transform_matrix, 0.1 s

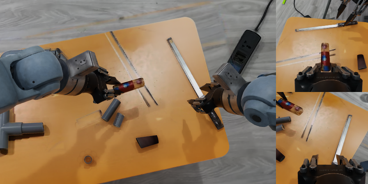R 415 -154 68, 30 33 -89, 70 -71 -2, 48. L 432 45 102, 13 -51 -85, -97 -26 1, 24. Camera 130 11 1084, 28 -1 -96, -4 -100 0
right matrix: 0.641 0.704 0.305 0.415 0.625 -0.710 0.326 -0.154 0.446 -0.019 -0.895 0.068; gripper: 0.048
left matrix: 0.224 -0.965 0.133 0.432 -0.818 -0.260 -0.513 0.045 0.530 0.006 -0.848 0.102; gripper: 0.024

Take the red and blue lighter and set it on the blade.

right matrix: 0.530 0.808 0.258 0.424 0.714 -0.590 0.378 -0.138 0.457 -0.016 -0.889 0.084
left matrix: 0.222 -0.966 0.134 0.432 -0.819 -0.259 -0.511 0.046 0.528 0.004 -0.849 0.102; gripper: 0.000
